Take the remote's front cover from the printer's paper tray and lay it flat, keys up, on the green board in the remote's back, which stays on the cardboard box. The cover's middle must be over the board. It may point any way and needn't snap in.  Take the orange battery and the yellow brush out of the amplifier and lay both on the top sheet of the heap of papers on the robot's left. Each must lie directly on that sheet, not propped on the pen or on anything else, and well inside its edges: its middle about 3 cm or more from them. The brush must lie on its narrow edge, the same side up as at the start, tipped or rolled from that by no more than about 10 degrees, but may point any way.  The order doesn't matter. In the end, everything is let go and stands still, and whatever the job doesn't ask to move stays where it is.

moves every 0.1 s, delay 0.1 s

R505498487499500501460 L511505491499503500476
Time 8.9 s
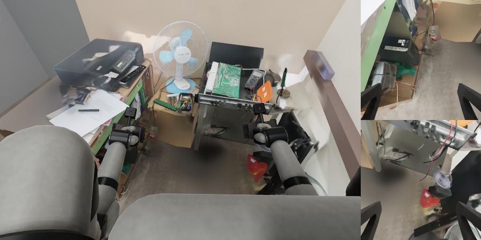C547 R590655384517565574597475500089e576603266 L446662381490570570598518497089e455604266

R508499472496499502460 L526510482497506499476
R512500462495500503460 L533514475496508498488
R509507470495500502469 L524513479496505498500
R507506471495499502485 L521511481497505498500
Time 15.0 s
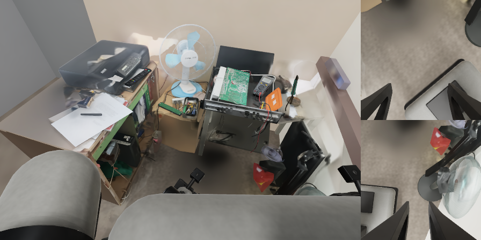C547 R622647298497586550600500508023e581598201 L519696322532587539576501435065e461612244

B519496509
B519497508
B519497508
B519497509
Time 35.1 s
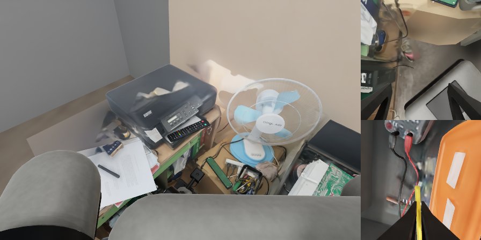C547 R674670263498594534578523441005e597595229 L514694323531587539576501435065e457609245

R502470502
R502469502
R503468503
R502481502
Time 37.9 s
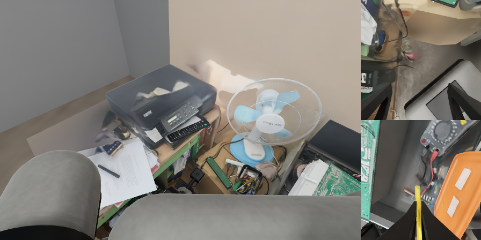C547 R670652269495594534590519460005e596592218 L514694323531587539576501435065e457609245

R476502508500481498500e488504489
R476502508500481498500e488505491
R477503508500482498500
R477502509500481498500
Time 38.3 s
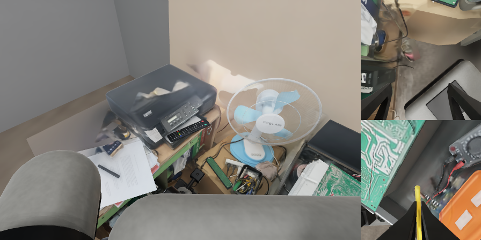C547 R661652274489594533598516486005e592592213 L514694323531587539576501435065e457609245

R478502508500481498500
R477501509500481498500e491503493
R477501510500481498500e491504495
R478500511501482498500
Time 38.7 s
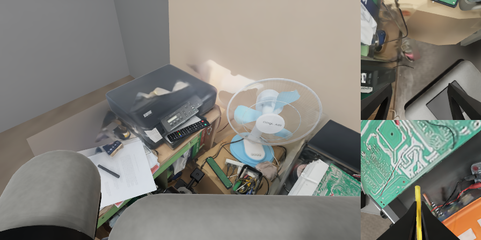C547 R652651279483594530598513513005e591592210 L514694323531587539576501435065e457609245

R478500511501481497500
R478501509501481497500
R477502509500481498500
R478500511500481497500e496503499
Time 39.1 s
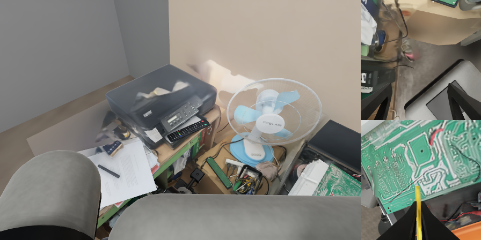C547 R643650285479594527592509539005e589592208 L514694323531587539576501435065e457609245

R476500512500480497500e495504501
R475499514501481498500
R475499513501481498500
R473500514501480497500
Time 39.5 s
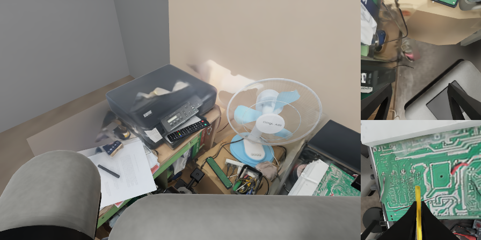C547 R633650291475594522578506562005e589592208 L514694323531587539576501435065e457609245

R471500515500480497500
R469500516500481497500e502501503
R470500517501482497500e502502505
R478499513501488498500
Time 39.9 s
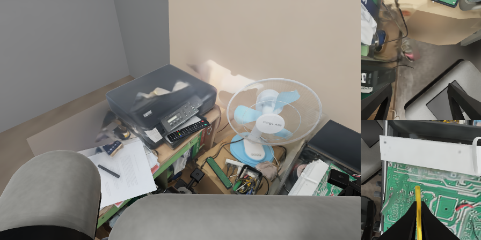C547 R621649298474595515558503581005e591591209 L514694323531587539576501435065e457609245

R479499512501490498500
R474500515501489497500
R468500518501487498500
R471498519501490498500
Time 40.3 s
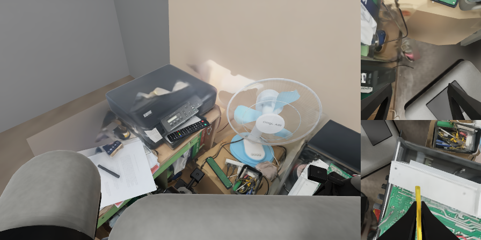C547 R609649303473596511544502590005e593591211 L514694323531587539576501435065e457609245

R471498519501492498500
R469499519501492498500
R482499513501495498500
R482499513501497498500
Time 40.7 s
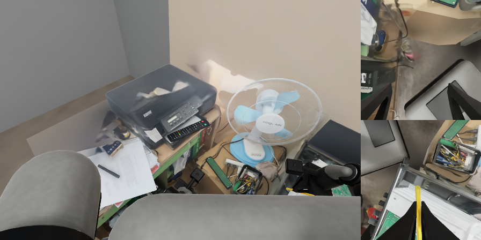C547 R597649310473596508533501595005e597591215 L514694323531587539576501435065e457609245

R477500516
R466499519501497499500
R483497514502498498500e514493514
R484498514e515492516
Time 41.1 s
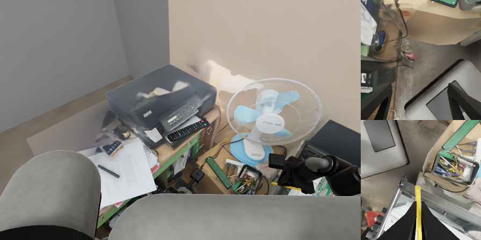C547 R586649315473596507530501595005e601590221 L514694323531587539576501435065e457609245

R477500515501499499500
R466499518501497500500
R483496516502498498500
R483497515502498498500
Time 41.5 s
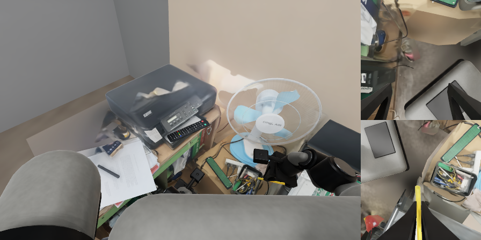C547 R576650320473596506528502596005e605588229 L514694323531587539576501435065e457609245

R476499516
R467499516501498500500e506496533
R485496517503499498500e505495523
R485496515503498498500
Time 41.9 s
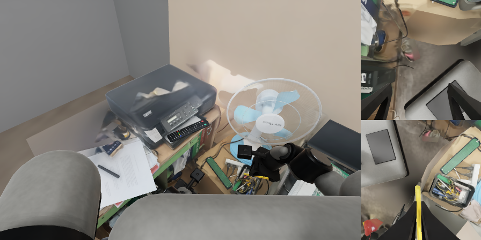C547 R563649325472596506524501597005e607588240 L514694323531587539576501435065e457609245

R477501512501498498500
R465501512
R481497515
R480496513502498499500
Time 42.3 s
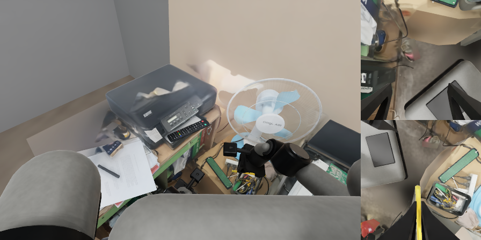C547 R554650327474596505522501598005e606588247 L514694323531587539576501435065e457609245

R472500508501497499500e492501523
R461500507500496501500
R479498511
R479497511503498500500
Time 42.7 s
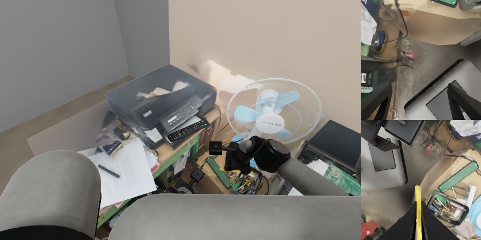C547 R543650329474597504517501598005e602589255 L514694323531587539576501435066e457609245

R470500505501496499500
R460501502500495500500
R475498506
R477498506502497500500e490500517
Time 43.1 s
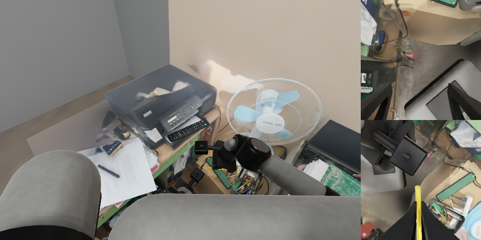C547 R532650330474597503512500599005e597591261 L514694323531587539576501435066e457609245

R470500502501496500500e487500520
R461501500501495500500
R474498503501497500500
R474498504501496500500
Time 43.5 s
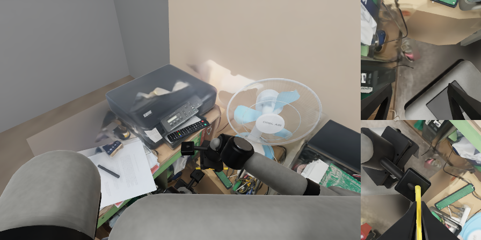C547 R521650329475597501507500600005e592592268 L514694323531587539576501435066e457609245

R469500502501496500500
R460500497501494501500
R472498499501496501500
R475499502501497500500
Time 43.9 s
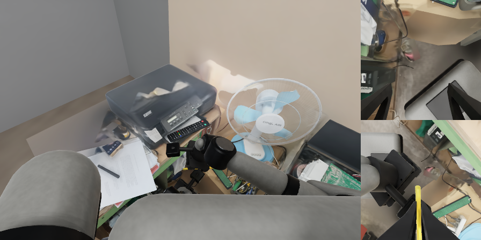C547 R509650329474597500500500600005e585593273 L514694323531587539576501435066e457609245

R469500501500496499500
R459499496499494500500
R471497500500496501500
R474497501500497500500
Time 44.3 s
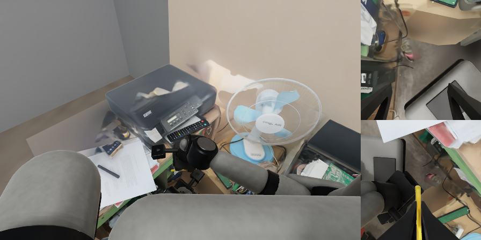C547 R498651328475597498495501600005e577594278 L514694323531587539576501435066e457609245

R469500497499497499500e476496516
R459500494498496500500e470496518
R470496500500497501500
R473496501499498501500
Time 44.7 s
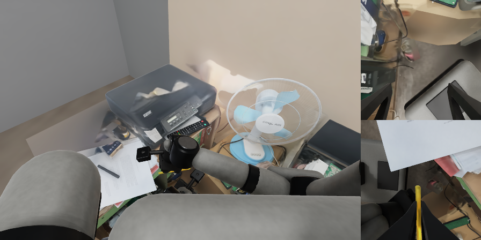C547 R487651326476597494490504599005e568593283 L514694323531587539576501435066e457609245

R469500496497497500500
R460500492495497500500
R469496495497497501500
R471496496497498500500
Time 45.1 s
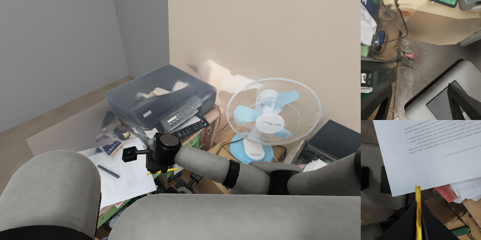C547 R476652325477597489488508599005e558592286 L514694323531587539576501435066e457609245

R468500494495498499500e468489512
R460499490493498499500e461487512
R470494498497499501500
R471495498497499501500
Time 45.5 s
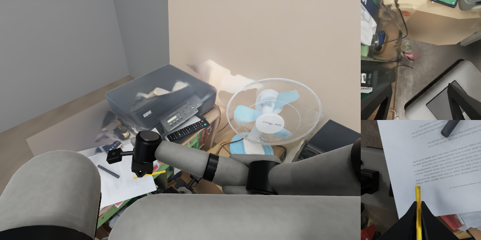C547 R464652322479596480486517598005e546589290 L514694323531587539576501435066e457609245

R468500493494499499500
R462499491493499499500
R467493493495498502500
R473494495496498502500
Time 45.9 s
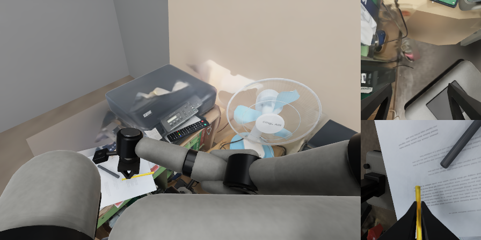C547 R454652320481595474486524596005e534585291 L514694323531587539576501435066e457609245

R479499495496499500500
R480501493496499500500e477484502
R480496496e481484503
R484495500499499501500
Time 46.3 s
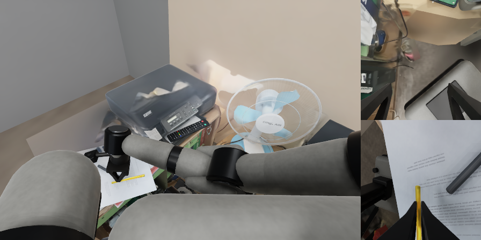C547 R447653317481593467485530594005e525581291 L514694323531587539576501435066e457609245

R487496501
R488497499499500501500
R488498499
R490499499499499500500
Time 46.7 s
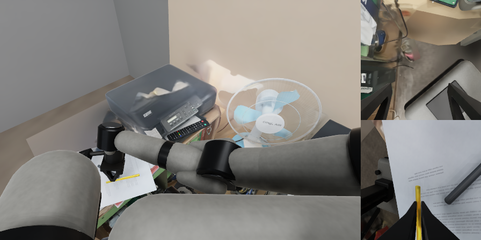C547 R443652317481592466485532594005e520576292 L514694323531587539576501435066e457609245

R490499498
R491497499
R493497500
R497499501
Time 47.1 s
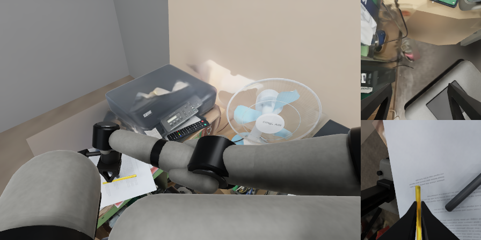C547 R440652317482592464484533593005e517573292 L514694323531587539576501435066e457609245

hold
hold
R498500501
hold
hold
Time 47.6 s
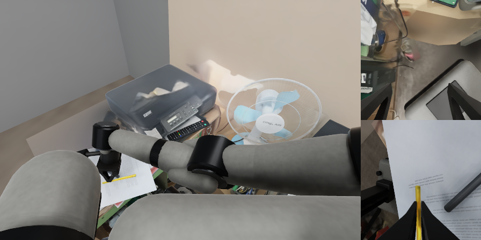C547 R440652317482592465484533593005e516573292 L514694323531587539576501435066e457609245

hold
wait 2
R500507498
R501513497499500501500
R502515495
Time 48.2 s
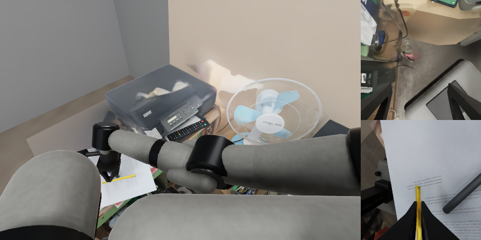C547 R440653317481592465484532593005e516573291 L514694323531587539576501435066e457609245

R502513496
R500510497
R499507498
R498505499e498507495
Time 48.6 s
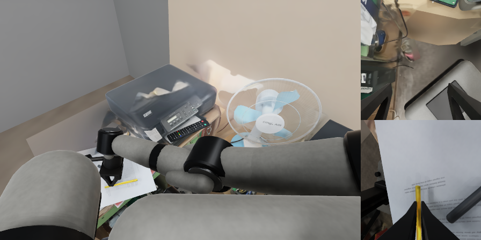C547 R441659316481591464484533593005e515574291 L514694323531587539576501435066e457609245

R499504499e500510494
R499505495
R499505497
R500505498
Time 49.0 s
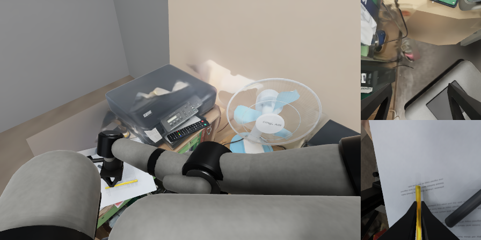C547 R440660316481592465484532593005e514576289 L514694323531587539576501435066e457609245

R500503497
R500503497
R500502497
R500502497
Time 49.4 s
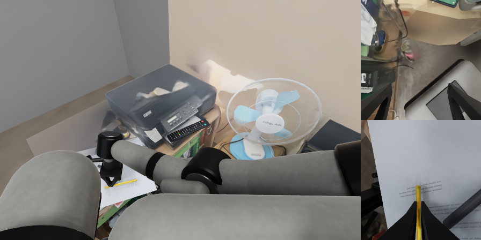C547 R440660316480592466484532593005e514578287 L514694323531587539576501435066e457609245

R501502497
R502502498
R502502499
R502502499
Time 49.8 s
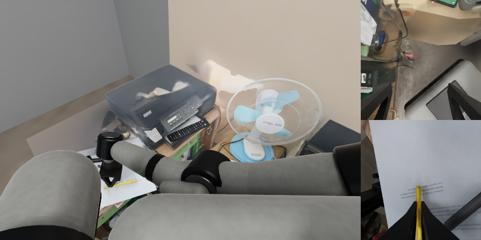C547 R439660316480592465483532593005e514579287 L514694323531587539576501435066e457609245

R501502500
R501501500
Re501497503
Re501496504
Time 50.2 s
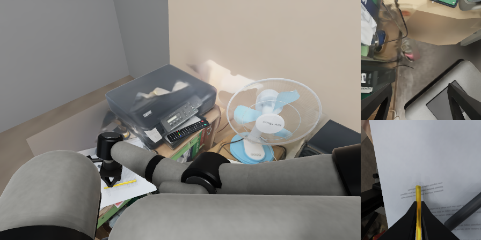C547 R439660316480591465484532593005e514580286 L514694323531587539576501435066e457609245

Re501496504
Re501496504
R501501500500501499515
R501501500500501499515
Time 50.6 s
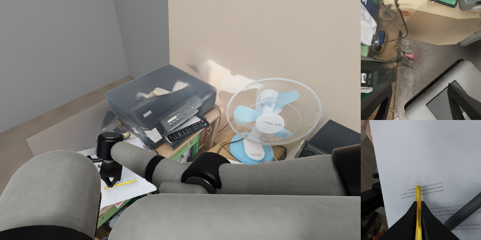C547 R440660316480591465483532593006e514580286 L514694323531587539576501435066e457609245

R499500500500500500511
R497496502
R497496502
R498497502
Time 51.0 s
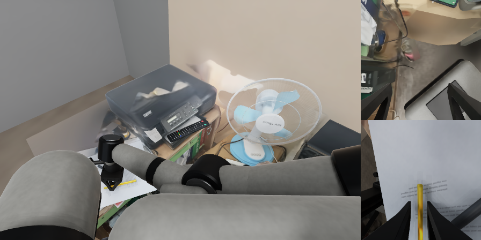C547 R441662315481592464484533593018e514581285 L514694323531587539576501435066e457609245

R498498501
R498498500
R498498501
R499498501
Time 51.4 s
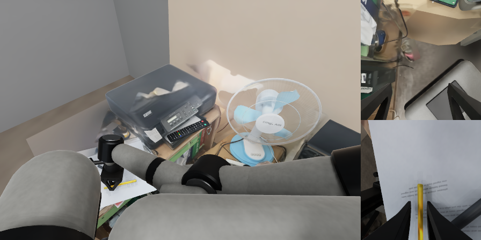C547 R441662315481592464484533593018e514581285 L514694323531587539576501435066e457609245

R499499501
hold
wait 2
R502489504
R504478509
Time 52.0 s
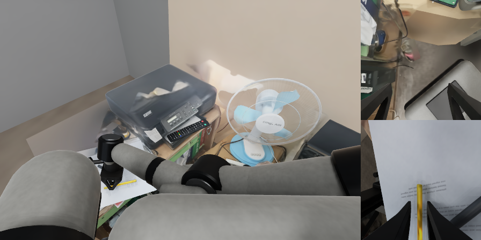C547 R440661315481591464484533593018e515581285 L514694323531587539576501435066e457609245

R515475514503500501500
R529482514505501502500
R541498508506501501500e551524504
R546508505506501500500e553518506
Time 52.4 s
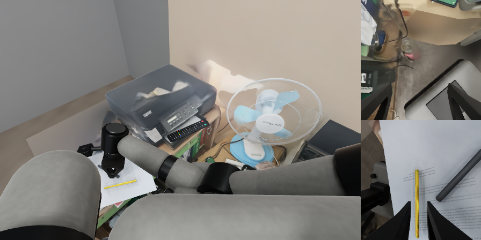C547 R444649320475592469483528595018e524587285 L514694323531587539576501435066e457609245

R547509509508501500500
R532506508506502500500
R530505505505502500500
R534502505506501502500e540504501
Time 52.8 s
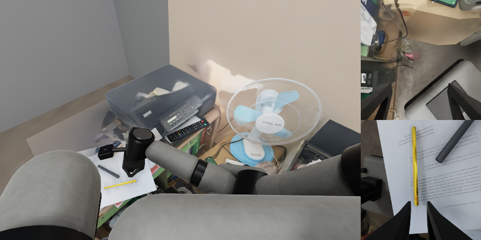C547 R459651323474594477485520597018e542593285 L514694323531587539576501435066e457609245

R541502507508502502500e548503500
R533506506505501499500
R531505504504502500500
R533501504505502502500
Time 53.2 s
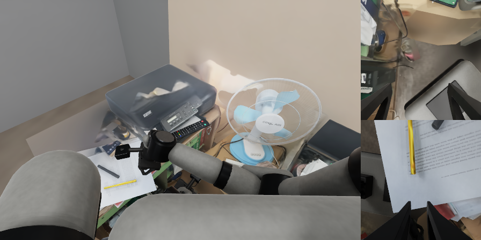C547 R471651325470594485486511598018e556595284 L514694323531587539576501435066e457609245

R540502507506503503500
R530506502503502501500
R529506500502503501500e527499491
R531501502503503502500e531498489
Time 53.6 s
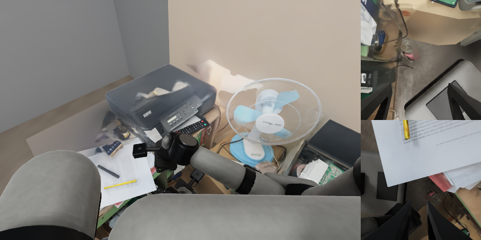C547 R483651327467594492490504599018e568597279 L514694323531587539576501435066e457609245

R540501505503504502500
R531505503502503501500
R528505498500503501500
R531502499500503503500
